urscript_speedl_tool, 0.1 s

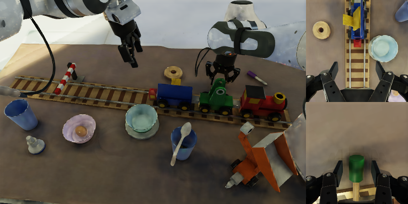R 267 681 655, -5 99 -12, 92 0 -40, 48. L -66 478 585, 25 97 -4, -17 1 -99, 79. Camera 705, -2 77 63, 100 3 0

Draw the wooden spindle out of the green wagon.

speedl(in_tool([0.002, -0.001, 0.006, 0.00, 0.00, 0.00]), a=5) # right
rq_move(115) # right
speedl(in_tool([0.000, 0.000, 0.000, 0.00, 0.00, 0.00]), a=5) # left
rq_move(26) # left
